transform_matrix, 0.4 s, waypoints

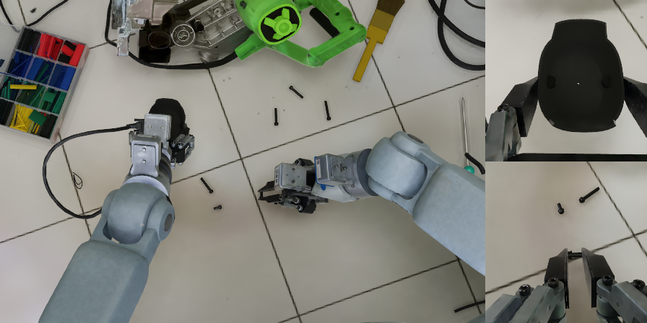R 329 -121 51, 22 63 -75, 95 -32 0, 14. L 507 1 55, 62 -27 -74, -40 -92 0, 67. Camera 119 -9 1330, 21 -7 -97, -33 -94 0
right matrix: 0.243 0.946 0.215 0.329 0.704 -0.324 0.631 -0.121 0.667 -0.002 -0.745 0.051; gripper: 0.014
left matrix: 0.679 -0.396 0.618 0.507 -0.294 -0.918 -0.266 0.001 0.673 -0.001 -0.740 0.055; gripper: 0.067

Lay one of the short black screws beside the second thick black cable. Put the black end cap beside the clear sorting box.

right matrix: 0.243 0.946 0.215 0.329 0.702 -0.325 0.633 -0.122 0.669 -0.003 -0.743 0.053; gripper: 0.000
left matrix: 0.681 -0.393 0.618 0.507 -0.289 -0.920 -0.266 0.002 0.673 0.003 -0.740 0.055; gripper: 0.056
